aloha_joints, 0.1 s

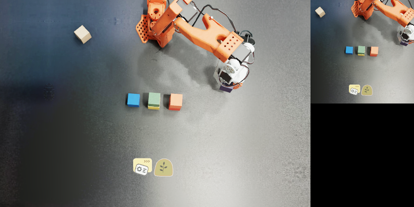R joints -53 18 -17 85 24, 145 194 56, 5 6 -100, -27 -96 -7, 27. Camera 353 28 705, -22 -2 -98, -8 100 0
[-0.921, 0.307, -0.292, 1.487, 0.421, 0.24]

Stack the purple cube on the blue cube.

[-0.801, 0.197, -0.334, 1.583, 0.390, 0.15]
